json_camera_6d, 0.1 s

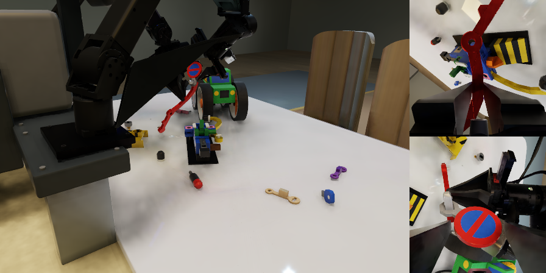R -27 -203 905, -57 46 69, -42 -88 24, 61. L -70 -120 953, 38 87 -31, 33 18 93, 15. Camera 383, 0 -93 -37
{"right": {"position": [-0.027, -0.203, 0.905], "rotation": [-0.708, 0.154, -0.689, -0.421, -0.876, 0.237], "gripper": 0.061}, "left": {"position": [-0.070, -0.120, 0.953], "rotation": [-0.865, 0.455, 0.213, 0.326, 0.185, 0.927], "gripper": 0.015}}

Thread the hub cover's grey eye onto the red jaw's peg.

{"right": {"position": [-0.029, -0.203, 0.903], "rotation": [-0.707, 0.135, -0.694, -0.407, -0.880, 0.244], "gripper": 0.062}, "left": {"position": [-0.071, -0.119, 0.955], "rotation": [-0.869, 0.447, 0.214, 0.319, 0.174, 0.931], "gripper": 0.000}}
